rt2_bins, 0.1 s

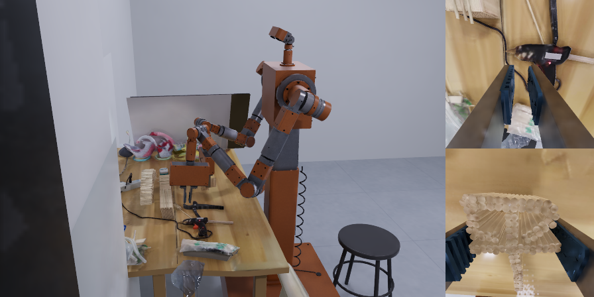R 369 -32 64, 1 0 -100, 15 -99 0, 60. L 469 268 128, 10 1 -99, -99 -7 -10, 13. Camera 475 1776 901, -10 -93 -34, -99 10 0

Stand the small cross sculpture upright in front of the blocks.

0 120 131 122 128 128 129 104 128 128 128 128 128 128 219
